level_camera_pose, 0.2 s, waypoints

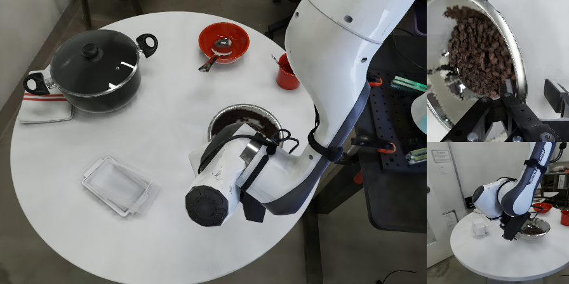R 54 765 318, 19 83 53, -26 56 -79, 42. Camera 814, 1 89 46, 100 -1 0
R514691330519583553474556421042

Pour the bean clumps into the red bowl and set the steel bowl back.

R514691330519584552474555421002
